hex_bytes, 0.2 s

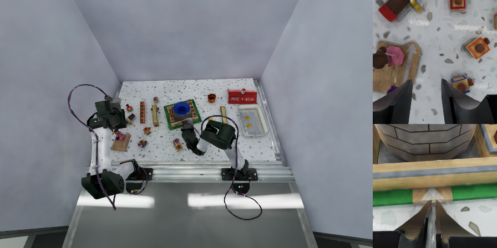R -43 909 523, -18 19 96, 98 -3 19, 3. L -401 737 450, -11 77 63, 99 3 13, 28. Camera 932, -4 86 51, 100 5 0

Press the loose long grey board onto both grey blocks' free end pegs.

800800800800800800F8C800800800800800800AB1
